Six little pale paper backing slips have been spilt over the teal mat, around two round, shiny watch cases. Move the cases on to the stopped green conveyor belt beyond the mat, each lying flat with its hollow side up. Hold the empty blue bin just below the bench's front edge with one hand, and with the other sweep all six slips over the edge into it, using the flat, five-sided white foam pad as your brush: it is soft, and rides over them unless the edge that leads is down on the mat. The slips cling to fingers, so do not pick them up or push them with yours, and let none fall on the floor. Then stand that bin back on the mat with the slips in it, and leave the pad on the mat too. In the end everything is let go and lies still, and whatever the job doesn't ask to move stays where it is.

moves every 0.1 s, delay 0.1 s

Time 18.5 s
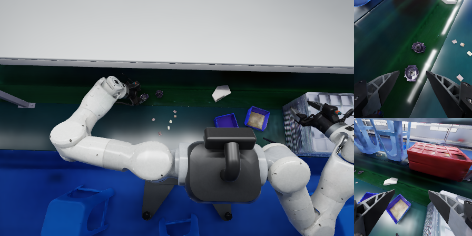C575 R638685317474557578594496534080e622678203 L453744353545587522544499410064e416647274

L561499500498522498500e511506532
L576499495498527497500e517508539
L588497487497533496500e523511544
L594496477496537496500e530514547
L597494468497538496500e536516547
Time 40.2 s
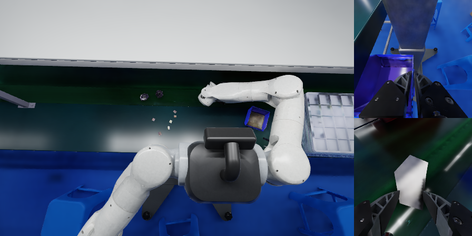C575 R563752356535587535571500429050e605653319 L494772246559581498498500400003e441658199

R501484502e501483502
R501484502e500483502
R501487504
R500494502
hold
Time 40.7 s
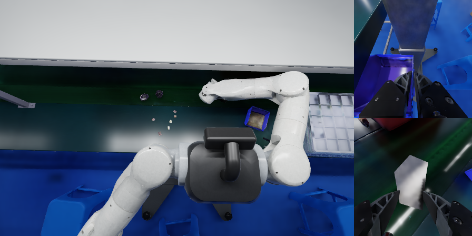C575 R563746357535587536571501429050e606648319 L494772246559581498498500400003e441658199

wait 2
R501501501500499500490e502501499
R499502507502495502490e507504497
R496504515506491505490e514508494
R495507519508487507490e521513490
R494508520509483508490e526516486
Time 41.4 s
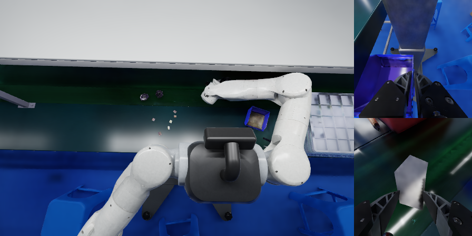C575 R561746363524585547580510440050e611651316 L494772246559581498498500400003e441658199

R493507519510481508490e530518482
R493505515510479508490e532519478
R493503508510477508490e534518474
R496501500510477507490e535517470
R498501492510476505490e534515467
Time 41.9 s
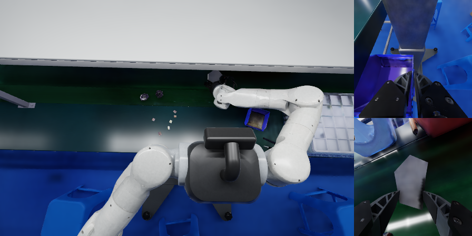C575 R553745372486573567593532484050e626658306 L494772246559581498498500400003e441658199

R500502483508476503490e532512465
R504503475506477501490e530509464
R506504470505479500490e527505465
R509508467503481498490e523502467
R510509467501483497490e519500471
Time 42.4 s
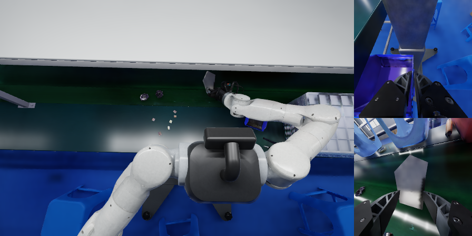C575 R552745360455564563589533531049e639662291 L494772246559581498498500400003e441658199

R511508471500487497490e515498475
R510507477500491498490e511498481
R506505485500495499490e506499488
R503503493e503499495
R501501497
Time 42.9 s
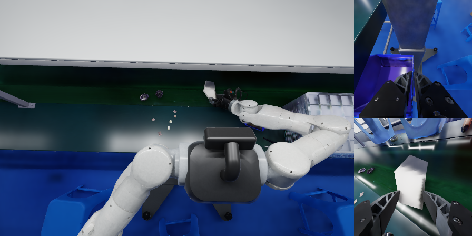C575 R555747351448565556585530544049e645662282 L494772246559581498498500400003e441658199

hold
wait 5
R497499501500498500490e499500501
R489496503503494500490e497502505
R479492508506489501490e494504509
R467488510508484501490e491506514
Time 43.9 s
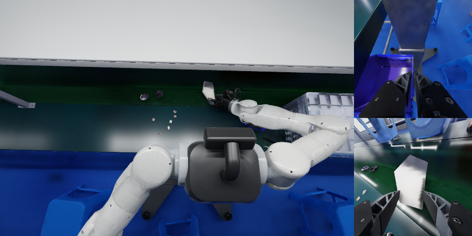C575 R551746351443562553580529553049e643663284 L494772246559581498498500400003e441658199

R460486510511480501490e487508518
R453485506512476501490e484509520
R452488502512473499490e481510523
R451490499512471497490e478510524
R453494496512470495490e475510525
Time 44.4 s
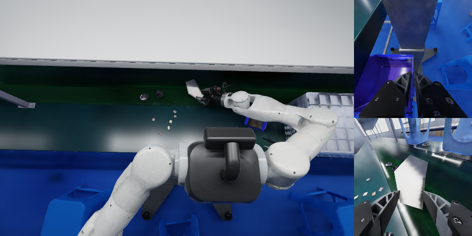C575 R529741352423555533547513587049e635667293 L494772246559581498498500400003e441658199

R457498493511470493490e472510526
R463503492510470490490e470509525
R470505494510472489490e468508524
R476508497508475487490e467507522
R482510500507477485490e466507520
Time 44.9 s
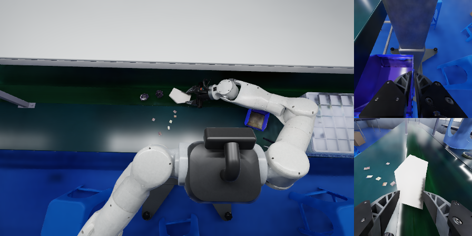C575 R514744348426567502495492600049e622671304 L494772246559581498498500400003e441658199

R486508503506480486490e466505518
R491508505505484486490e468504516
R495506507504487485490e470503513
R496503507503490486490e472502511
R496501506502492489490e476501509
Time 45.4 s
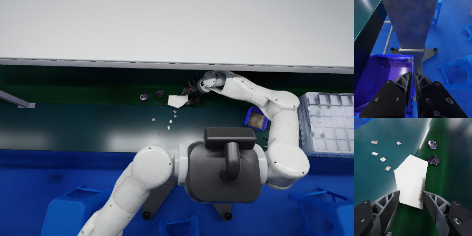C575 R513749350450586489464491593049e608673311 L494772246559581498498500400003e441658199

R497501505502494491490e480501507
R498499505502497493490e485500505
R497498503501498497490e491500503
R497498502e495500501
R498499502
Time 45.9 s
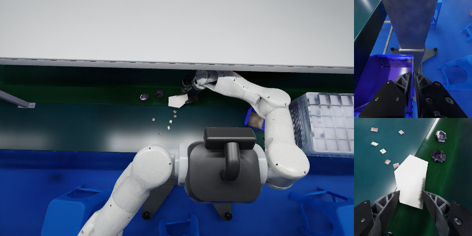C575 R513750351460591488457493590049e601673314 L494772246559581498498500400003e441658199

R499499501
R499499501
R499499501
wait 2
R497505502500498500490
R495510503500496499490
R495513503499495499490
R494513502500494500490
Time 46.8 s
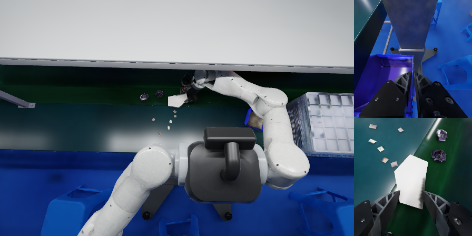C575 R511752353460591486453493588049e598674314 L494772246559581498498500400003e441658199

R496508496500496500490
R496503487500496499490
R497502483500496499490
R498502483500497499490
R500503484500497499490
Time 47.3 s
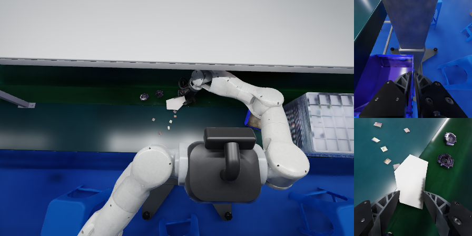C575 R509754348462591484447493584049e595674315 L494772246559581498498500400003e441658199

R499503484500497500490
R499503485499497500490
R501503489
R501502488
R502502485
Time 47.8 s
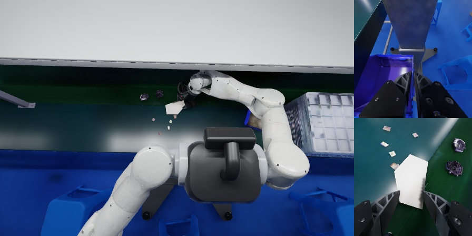C575 R508754342463591482443493582049e597675314 L494772246559581498498500400003e441658199

R501502484
R502503484500500499490
R502503484
R501502484
R502502484
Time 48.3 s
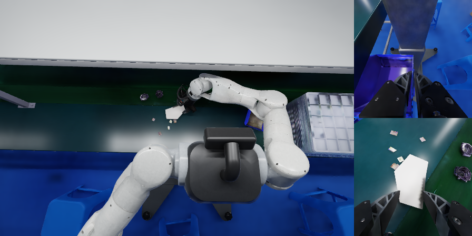C575 R508754335463591482443493582049e600676313 L494772246559581498498500400003e441658199

R502503484
R502503490
R501502489
R501502486501500499490
R501502483
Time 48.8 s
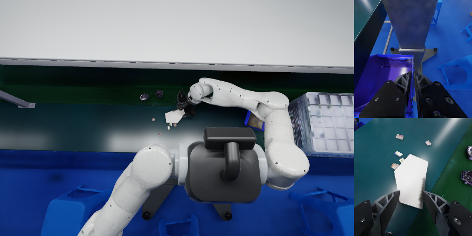C575 R508754329464592483443493582049e602677311 L494772246559581498498500400003e441658199

R502502483
R502503484
R502503484
R501502483
R501502483
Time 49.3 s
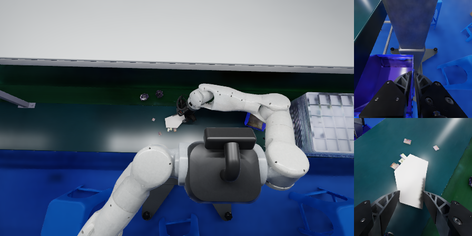C575 R508754321464592483443493582049e604678310 L494772246559581498498500400003e441658199

R501502483
R502503484
R502503484
R501502483
R501502483500500499490
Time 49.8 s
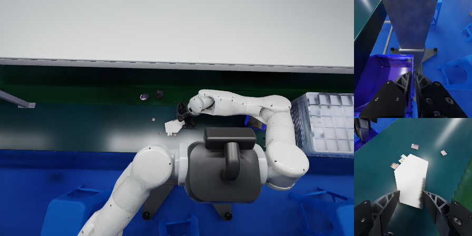C575 R507754314464592483443493582049e606680308 L494772246559581498498500400003e441658199

R501502483
R501502483
R501502483
R502502489
R502502489
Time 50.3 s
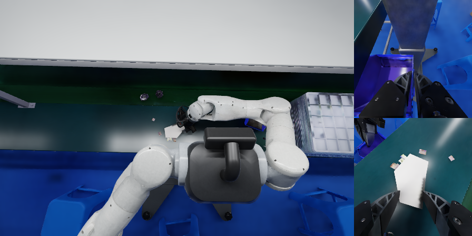C575 R507754307464592483443493582049e606681307 L494772246559581498498500400003e441658199

R501502487
R501502483
R501502482500500499490
R501502482
R501501482
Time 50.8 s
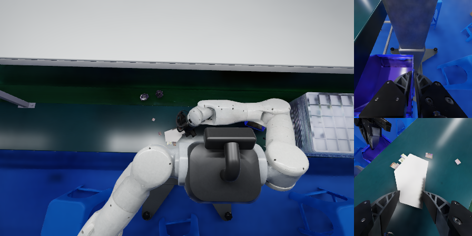C575 R507754301465592484443492582049e607683306 L494772246559581498498500400003e441658199

R501502482
R501502482
R501502488
R501501488
R501501487
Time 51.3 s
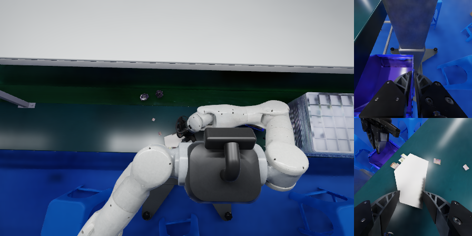C575 R507754294465592484443493582049e607684305 L494772246559581498498500400003e441658199

R501501483
R501502482500500499490
R501502482
R500501482
R500501483
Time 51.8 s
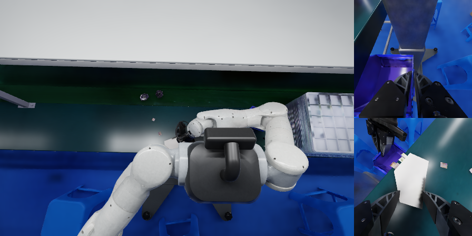C575 R507754287466593485443493582049e606686303 L494772246559581498498500400003e441658199

R500501484
R500501486
R500495494
R500490501
R500486505
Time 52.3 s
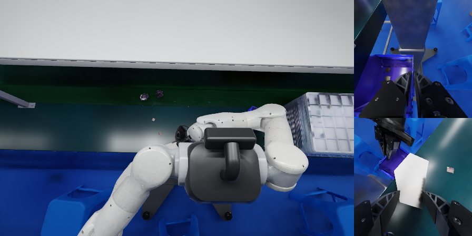C575 R507753283466593484443493582049e606687303 L494772246559581498498500400003e441658199

R500486507
R500486507
R501486507
R501489505
R501495503
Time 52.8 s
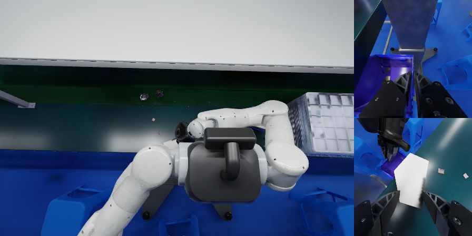C575 R507746286466593484443493582049e606684305 L494772246559581498498500400003e440658199

hold
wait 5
L483501499e493495504
L452502499e480486513
L441502502e477484517
L465502501e488491509
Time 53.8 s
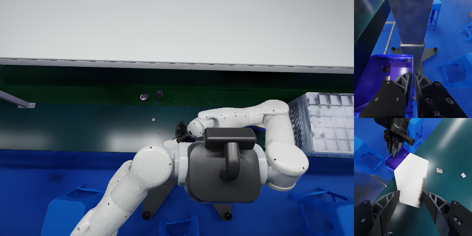C575 R507746286466593484443493582049e606683306 L480773246559581499498500400003e436655202

L491501500
hold
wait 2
R498501503e497500501
R493503512e493500503
R485505525502500500490e487500505
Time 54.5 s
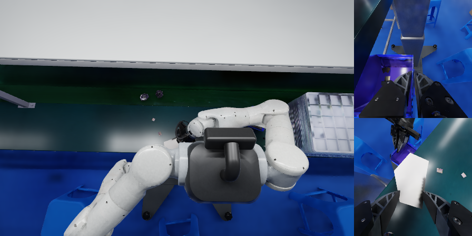C575 R507746288466593484443494582049e604683306 L478773246559581499498500400003e434654204

R478506536503500501490e481500507
R473506544503500501490e477500508
R472506552e473499508
R470504554502500501490e470499508
R472502555e469497507
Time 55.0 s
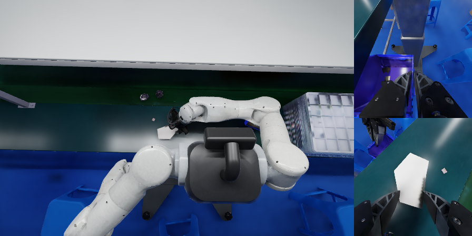C575 R495750311465593487443490582049e594683309 L478773246559581499498500400003e434654204

R475500552e468496507
R478499549e468495505
R481498542e469495504
R485498535499500499490e470495503
R489499528498499499490e473495501
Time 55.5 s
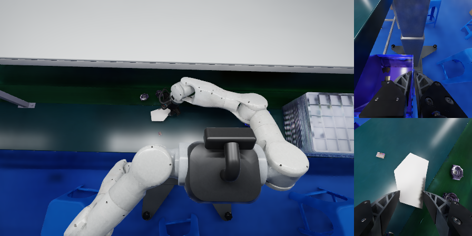C575 R486750335466593487443491582049e580681312 L478773246559581499498500400003e434654204

R492499521498499499490e478495501
R494500513e483496500
R495499507e490498500
R497499502e495499500
hold
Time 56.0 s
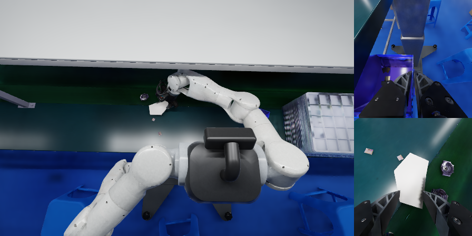C575 R484750341467593485442493581049e573680312 L478773246559581499498500400003e434654204

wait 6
R500506500
R500512500
R500516499499501500490
R500514498
R497507492499495500490
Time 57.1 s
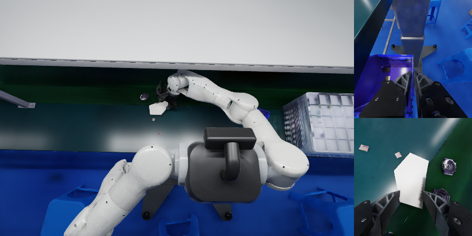C575 R484754342467593485443493582048e571680311 L478773246559581499498500400003e434654204

R494503487500489500490
R492501485500488499490
R495501491500492499490
R498501490500496500490
R502501487
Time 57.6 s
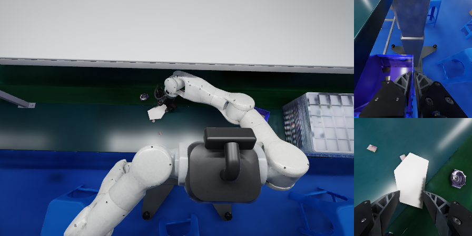C575 R481754337469593480431493572048e568680311 L478773246559581499498500400003e434654204

R503501484
R504503485500499499490
R504503485e509500502
R503503484e509500502
R504501486501499499490
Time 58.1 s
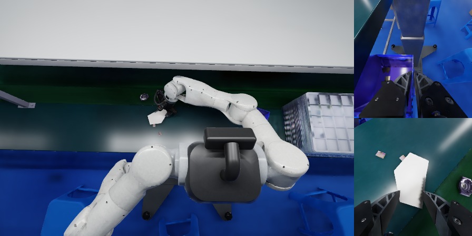C575 R481754329470593479430493571048e572681311 L478773246559581499498500400003e434654204

R504501487
R504502487
R504503486
R504503484
R504503483
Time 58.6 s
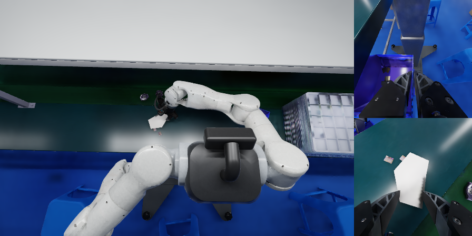C575 R482754322471593480430493571048e575682311 L478773246559581499498500400003e434654204

R504503484
R504503484
R504502484
R504502484
R504503484
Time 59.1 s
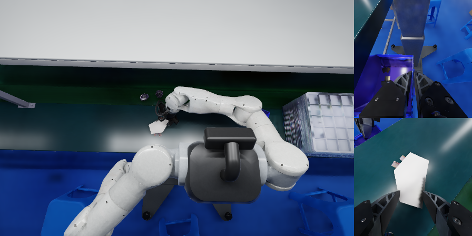C575 R484754315471593480430493571048e578684310 L478773246559581499498500400003e434654204

R504503484500500499490
R504503483
R503502483
R504502483
R504502484
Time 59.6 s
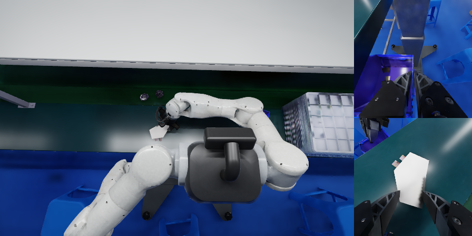C575 R485754308471594481430493571048e580686309 L478773246559581499498500400003e434654204

R504503484
R504503484
R504502483
R504502483500500499490
R503502483
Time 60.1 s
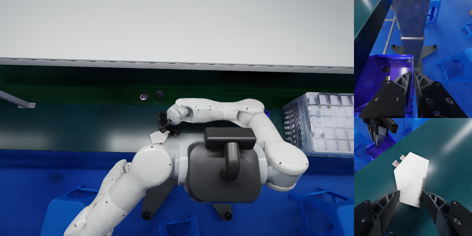C575 R486754301472594481430493571048e582688307 L478773246559581499498500400003e434654204

R503502483
R503502483
R504502483
R504502483
R504502483
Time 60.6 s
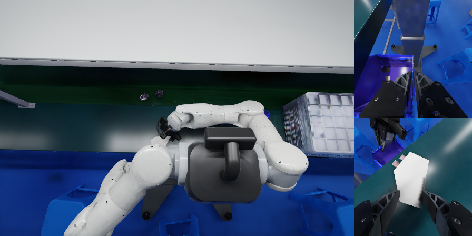C575 R487754293472594481430493571048e583689306 L478773246559581499498500400003e434654204

R503502489
R503502489500500499490
R503502487
R502502484
R503502484
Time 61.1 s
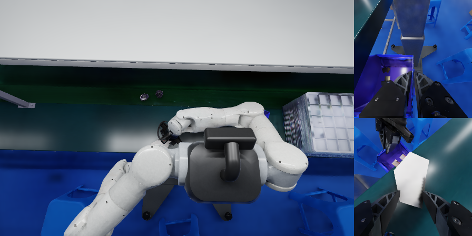C575 R488754288473594482430493571048e584690305 L478773246559581499498500400003e434654204

R503501487
R502496495
R501491502e502501499
R501487506e502500500
R500487505
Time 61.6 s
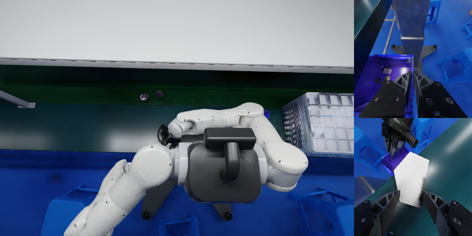C575 R488751286473594481429494571048e584690305 L478773246559581499498500400003e434654204

R501488505
R501487506
R501489505
R501495503
hold
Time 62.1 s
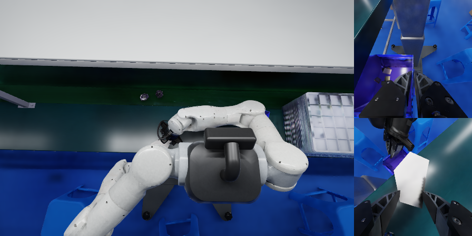C575 R488746288473594481429493571048e584689306 L478773246559581499498500400003e434654204

hold
hold
R506501502e506500500
R520504510498500500490e521500499
R538508521496500500490e539499496
R556512530495501499490e554497491
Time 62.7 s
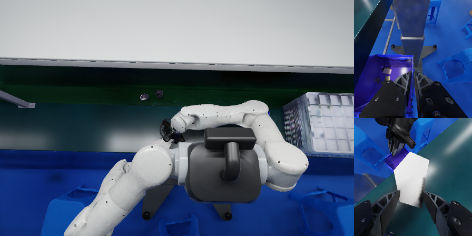C575 R495747292472594478428494569048e593688305 L478773246559581499498500400003e434654204

R567512531495502498490e561494486
R572510529496503498490e562490481
R569507524497502499490e557487479
R559504517498502499490e545487480
R539502510499502498490e528491486
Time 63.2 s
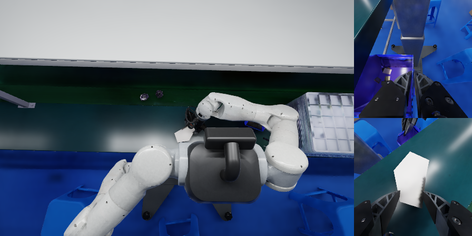C575 R526750306472592473429499570048e616684300 L478773246559581499498500400003e434654204

R518502503e512496494
R504501499
hold
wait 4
L490501491e499494500
L469502471e495483501
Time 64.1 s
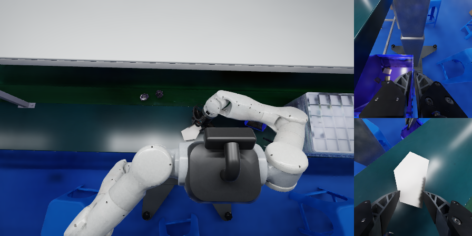C575 R531750306473593473429500571048e622682297 L477773245559580499498500400003e434652204

L451501454e493474503
L456498458e494478504
L478498479e497489502
L494500495
hold
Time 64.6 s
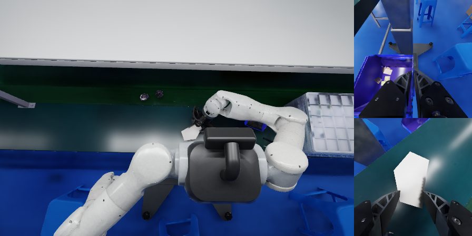C575 R531750306473593473429500571048e622682297 L463772231559581498498499400003e432645204

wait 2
L499496502e501496498
L497485504501498500498e504487496
L495470506501497499498e507475493
L492459506500497500498e509466493
L490453508e510459495
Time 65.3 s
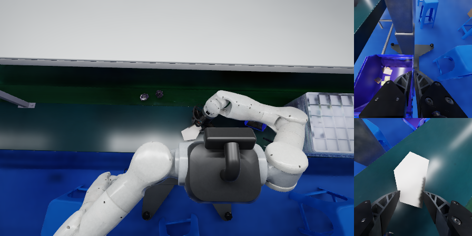C575 R531750306473593473429500571048e622682297 L461762234559580501501501400003e434637203

L491451507500501501498e511457499
L492454505500503501498e510459502
L495462503499504501498e509466504
L497477501499503501498e506479503
L499491501e502491502
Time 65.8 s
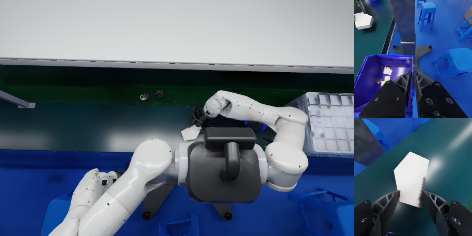C575 R531750306473593473429500571048e622682297 L458742237559581499498500400003e438621203

L500497500
hold
hold
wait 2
L495500504e496499504
L483500515499500502498e486498514
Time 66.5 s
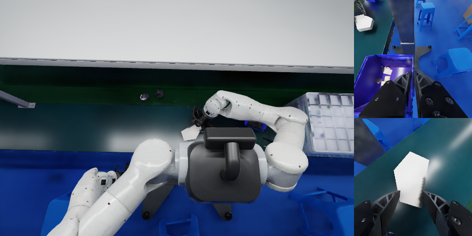C575 R531750306473593473429500571048e622682297 L457741237559581499498500400003e436619206

L471499531498501504498e475498527
L468499547498502504498e468499539
L475500561500502503498e466504546
L488501567501502500498e469508548
L501502564501501498498e474512545
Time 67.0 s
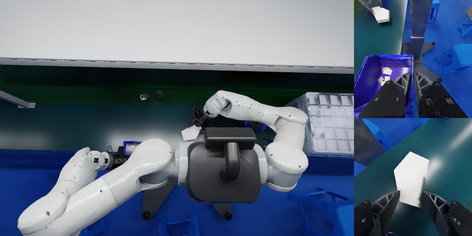C575 R531750306473593473429500571048e622682297 L446741264556583498498499400003e424620221

L508502553501501497498e481513536
L509501532500501497498e489509522
L503501512e496504509
hold
hold
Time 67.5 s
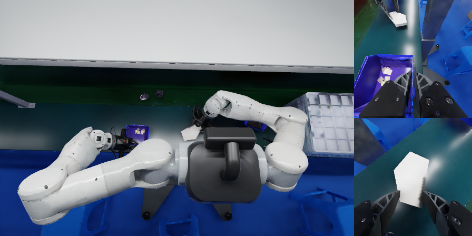C575 R531750306473593473429500571048e622682297 L449741279559581498497500400003e417624234

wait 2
R500506500 L500506500
R500512500 L500512500
R501515500 L500514499
R500510500 L500510498
R499506500e499496505 L500506498
